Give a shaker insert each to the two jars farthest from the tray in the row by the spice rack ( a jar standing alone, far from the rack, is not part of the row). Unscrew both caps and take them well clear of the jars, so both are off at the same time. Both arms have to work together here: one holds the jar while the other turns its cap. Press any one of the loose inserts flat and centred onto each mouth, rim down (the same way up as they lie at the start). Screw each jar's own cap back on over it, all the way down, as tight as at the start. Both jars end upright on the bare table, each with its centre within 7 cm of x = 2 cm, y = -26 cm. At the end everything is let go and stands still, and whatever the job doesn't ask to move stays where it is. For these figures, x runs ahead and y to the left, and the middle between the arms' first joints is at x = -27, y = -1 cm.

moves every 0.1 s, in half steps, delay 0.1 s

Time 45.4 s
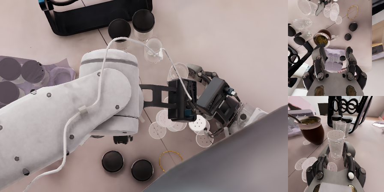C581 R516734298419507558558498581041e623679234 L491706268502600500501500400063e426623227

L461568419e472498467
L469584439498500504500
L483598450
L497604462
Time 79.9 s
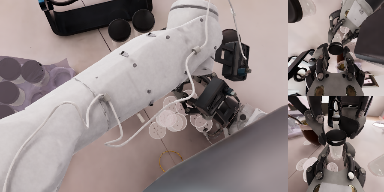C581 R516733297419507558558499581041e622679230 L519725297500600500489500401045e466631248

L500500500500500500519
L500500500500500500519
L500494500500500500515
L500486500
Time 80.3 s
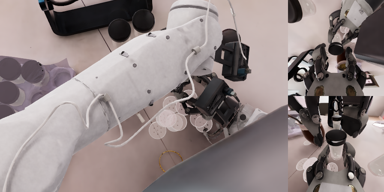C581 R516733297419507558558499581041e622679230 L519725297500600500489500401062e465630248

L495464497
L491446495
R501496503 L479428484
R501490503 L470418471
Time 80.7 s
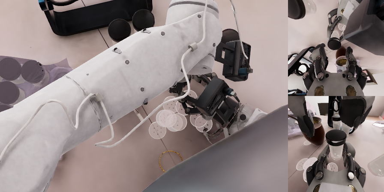C581 R516733297419508558558499581041e622679229 L517716295500600499489499401063e460625247

R513478500 L465424459
R528466499 L468432449
R560466498 L475450457
R585474497 L483464473
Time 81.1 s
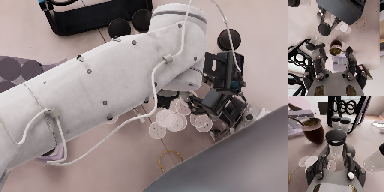C581 R520731297419509558558499581041e626676229 L511704286500600499489499401063e450617245

R593492495 L492482489e493466496
R586502496 L498494499e504470502
R558516497 L496498503
R531522501
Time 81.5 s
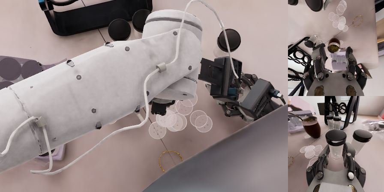C581 R538731296419508558558499581041e635668229 L510701284500600500489500401063e447612244

R508512502
R498504504e488512493
R497502501501502503524e490508493 Le504486500
R500500500501502503524 Le506484501
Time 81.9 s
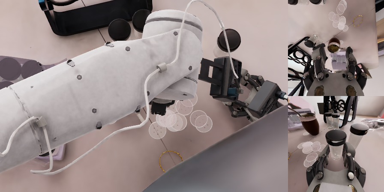C581 R540734296419508558558499581046e634669228 L510701284500600500489500401063e447611244

R497498501502500501518
R495492504
R496490503
R496490503
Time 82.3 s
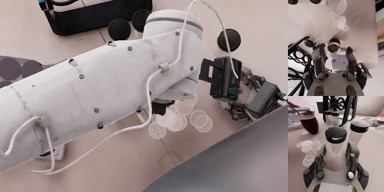C581 R541735296419508558559499581064e634669228 L509701284500600500489500401063e448610244

R496492503
R497496501
R497496501
hold
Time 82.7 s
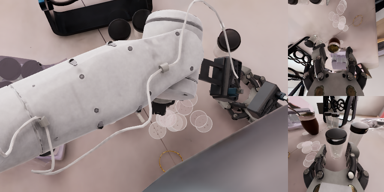C581 R540734296419507558559499581064e634669228 L509701284500600500489500401063e448609244

hold
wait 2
R507498495
R515498488
R535494476
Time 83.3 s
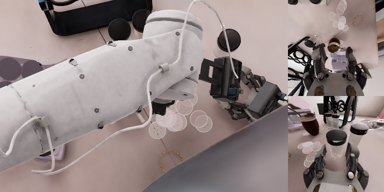C581 R541733295419507558558498581064e635667227 L509701284500600500489500401063e448609244

R550488465
R557480460
R559472456
R545474465
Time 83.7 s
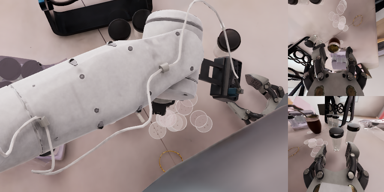C581 R551729288419506558558498581064e640661225 L509701284500600500489500401063e448609244

R534482475
R517490489
R506498497
hold
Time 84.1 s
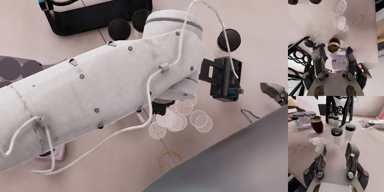C581 R555726285419507558558498581064e644655224 L509701284500600500489500401063e448609244

hold
hold
hold
hold
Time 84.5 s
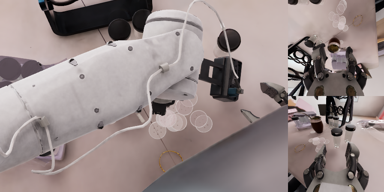C581 R555726285419507558558498581064e644655224 L509701284500600500489500401063e448609244

hold
hold
hold
hold
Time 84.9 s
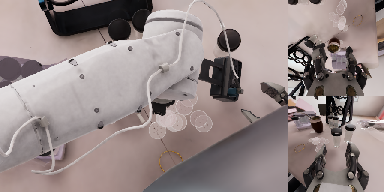C581 R555726285419507558558498581064e644655224 L509701284500600500489500401063e448609244

hold
hold
hold
hold
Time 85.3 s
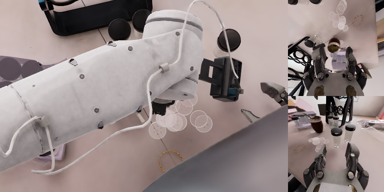C581 R555726285419507558558498581064e644655224 L509701284500600500489500401063e448609244

done
